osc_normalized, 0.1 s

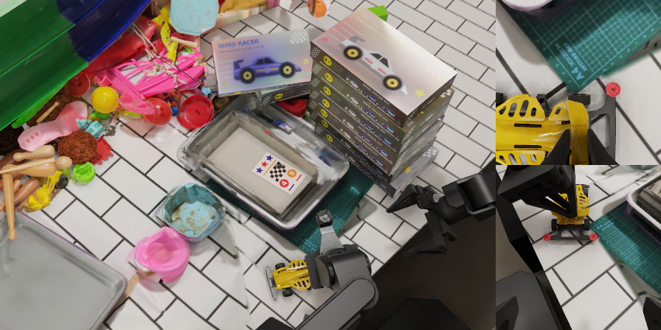R 263 -77 107, 41 71 -57, 87 -50 0, 92. L 328 65 50, 37 -19 -91, -48 -88 -1, 12. Camera 122 459 1151, 38 -34 -86, -67 -74 0

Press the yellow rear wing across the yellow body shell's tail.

[0.000, 0.000, 0.000, 0.000, 0.000, 0.000, -0.86, 0.002, 0.001, -0.002, 0.000, 0.000, 0.000, 1.00]
